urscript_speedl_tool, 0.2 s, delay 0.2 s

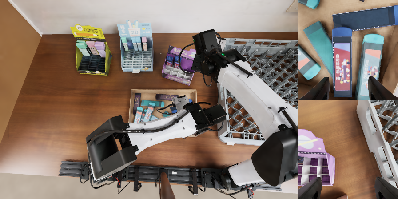R 194 567 375, 24 79 56, 93 -1 -38, 60. L 90 672 174, -7 94 34, 96 -2 27, 40. Camera 750, -7 93 37, 100 7 0

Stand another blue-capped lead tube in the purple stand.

speedl(in_tool([0.000, 0.000, 0.000, 0.00, 0.00, 0.00]), a=5) # right
rq_move(88) # right
speedl(in_tool([-0.001, 0.001, 0.024, -0.02, 0.00, 0.00]), a=5) # left
rq_move(148) # left
